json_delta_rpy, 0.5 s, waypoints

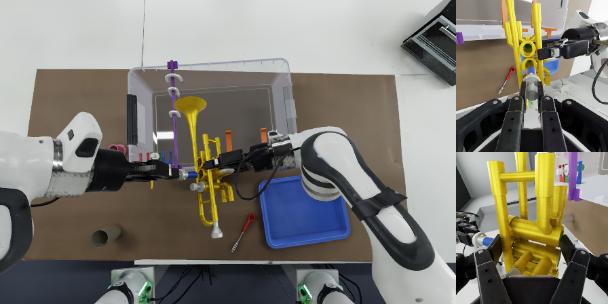R 491 45 307, -20 96 -19, -14 -22 -97, 76. L 472 126 413, -2 -64 -77, 13 -76 63, 16. Camera 460 4 891, 13 -1 -99, 1 -100 1

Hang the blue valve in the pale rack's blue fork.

{"right": {"position": {"x": -0.9, "y": 0.2, "z": 0.4}, "rotation": {"roll": 0.0, "pitch": 0.1, "yaw": 0.2}, "grip": 0.41}, "left": {"position": {"x": 41.2, "y": 61.5, "z": -75.3}, "rotation": {"roll": 22.6, "pitch": 0.3, "yaw": 0.3}, "grip": 0.00}}
